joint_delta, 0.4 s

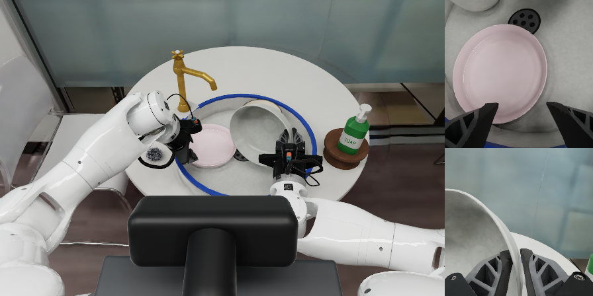R joints -47 -39 7 -111 47 -7 -74, 517 -184 205, 99 -15 0, -15 -98 16, 5. L joints 39 -59 -37 -79 7 44 -56, 558 77 98, 35 -33 -87, -92 -29 -26, 49. Camera -54 -11 818, 65 0 -76, 1 -100 0

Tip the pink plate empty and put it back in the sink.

R481498486554365476499495 L515484518482513505515486
